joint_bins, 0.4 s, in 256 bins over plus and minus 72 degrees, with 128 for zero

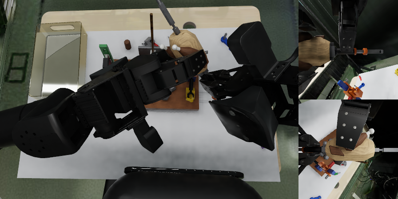R joints -83 -71 63 -139 -138 53 -40, 331 -86 297, 42 54 -73, 74 -67 -7, 12. L joints -47 51 -53 -146 -57 -1 -48, 375 -41 344, 59 -77 -25, 42 56 -71, 84. Camera 137 8 821, 29 6 -96, 1 -100 -6

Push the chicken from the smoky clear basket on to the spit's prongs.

128 128 128 128 128 128 128 0 128 131 130 126 130 128 129 219
